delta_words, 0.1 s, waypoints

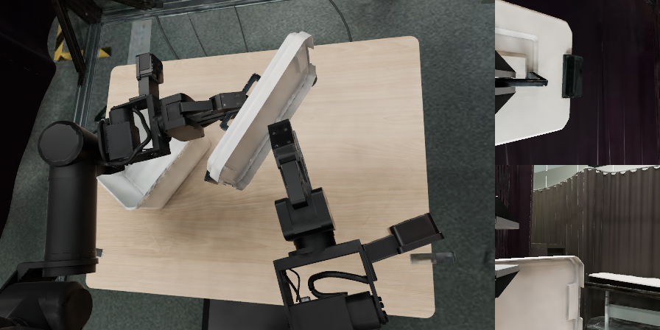R -70 427 127, -25 0 97, 1 100 0, 37. L -157 523 219, 98 1 17, 1 -100 -4, 9. Camera 811, -26 94 21, 96 26 0

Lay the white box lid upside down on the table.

R left 14 down 1 away 6 tipnear 1 ccw 1 close 1 L left 1 up 4 away 2 tipnear 2 ccw 2 tipright 1 close 9
